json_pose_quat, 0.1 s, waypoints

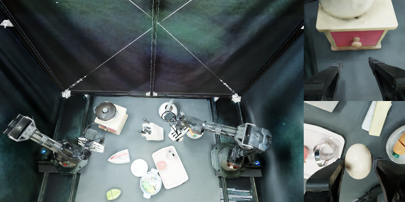R 109 -162 114, -7 0 -100, 68 -73 -5, 41. L 108 298 95, 74 -26 -62, -32 -95 1, 45. Camera -211 10 1227, 44 -1 -90, 2 -100 2
{"right": {"position": [0.109, -0.162, 0.114], "rotation": [0.014, -0.930, -0.365, 0.030], "gripper": 0.041}, "left": {"position": [0.108, 0.298, 0.095], "rotation": [0.077, 0.888, -0.145, 0.429], "gripper": 0.045}}

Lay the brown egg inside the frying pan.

{"right": {"position": [0.158, -0.242, 0.099], "rotation": [0.044, -0.954, -0.294, 0.045], "gripper": 0.030}, "left": {"rotation": [0.079, 0.888, -0.142, 0.430]}}
